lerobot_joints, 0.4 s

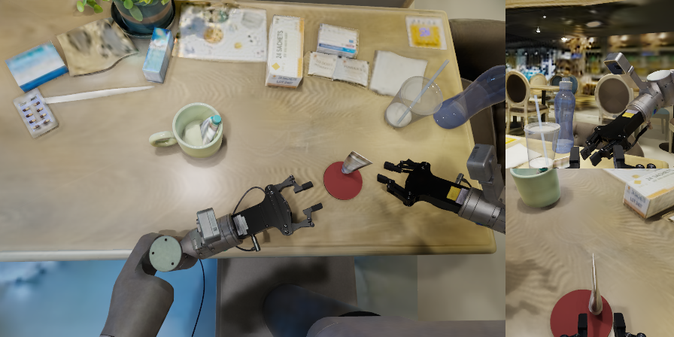R joints -29 36 -5 -119 14 17 36, 311 -117 99, 50 73 -47, 81 -58 -4, 24. L joints 24 36 19 -97 -45 -35 -58, 253 64 167, 32 -90 31, -95 -31 7, 32. Camera 154 204 707, 27 -8 -96, -3 -100 8
{"right_j1.pos": -29.3, "right_j2.pos": 36.0, "right_j3.pos": -5.4, "right_j4.pos": -119.5, "right_j5.pos": 14.4, "right_j6.pos": 16.8, "right_j7.pos": 36.0, "right_grip.pos": 35, "left_j1.pos": 24.3, "left_j2.pos": 36.4, "left_j3.pos": 18.8, "left_j4.pos": -97.1, "left_j5.pos": -44.7, "left_j6.pos": -35.3, "left_j7.pos": -58.1, "left_grip.pos": 45}

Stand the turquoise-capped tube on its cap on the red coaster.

{"right_j1.pos": -30.3, "right_j2.pos": 36.4, "right_j3.pos": -4.6, "right_j4.pos": -120.2, "right_j5.pos": 14.7, "right_j6.pos": 16.7, "right_j7.pos": 36.1, "right_grip.pos": 36, "left_j1.pos": 24.3, "left_j2.pos": 36.4, "left_j3.pos": 18.8, "left_j4.pos": -97.1, "left_j5.pos": -44.7, "left_j6.pos": -35.3, "left_j7.pos": -58.1, "left_grip.pos": 47}
